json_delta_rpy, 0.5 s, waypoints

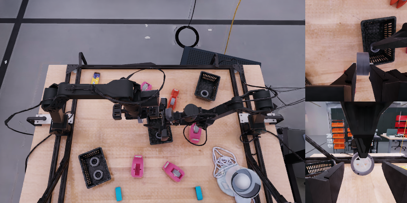R 0 60 182, 0 100 1, 100 0 0, 50. L 0 90 203, 0 -17 -99, 0 -99 17, 18. Camera -302 61 1060, 40 -3 -92, -1 -100 3

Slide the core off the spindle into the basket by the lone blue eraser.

{"right": {"position": {"x": -0.1, "y": 15.5, "z": -2.6}, "rotation": {"roll": 0.0, "pitch": 0.0, "yaw": -0.2}}, "left": {"position": {"x": 0.0, "y": 0.0, "z": 0.2}, "grip": 0.00}}
